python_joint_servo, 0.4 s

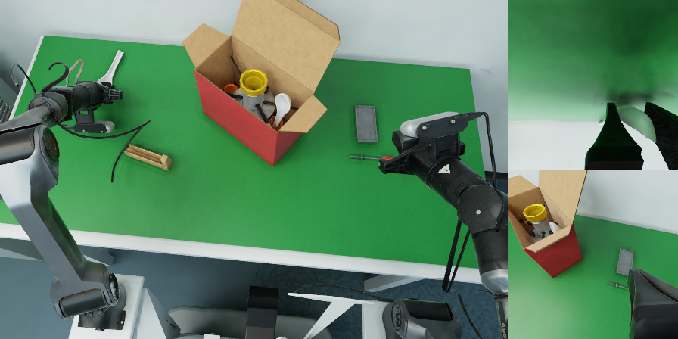R joints 0 56 -44 31 33 -38, 296 -243 252, 77 27 -58, 32 -95 0, 0. L joints 20 123 -74 -72 15 -96, 508 425 21, 66 -1 -75, 0 100 -1, 34. Camera -30 1 861, 38 2 -93, 7 -100 0
right.servo_j([-0.003, 0.983, -0.770, 0.544, 0.576, -0.656])
right.gripper.move(0.000)
left.servo_j([0.355, 2.154, -1.300, -1.251, 0.261, -1.681])
left.gripper.move(0.034)

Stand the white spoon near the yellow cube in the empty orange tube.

right.servo_j([-0.002, 0.979, -0.778, 0.532, 0.586, -0.641])
left.servo_j([0.372, 2.014, -1.282, -1.084, 0.324, -1.850])
left.gripper.move(0.000)
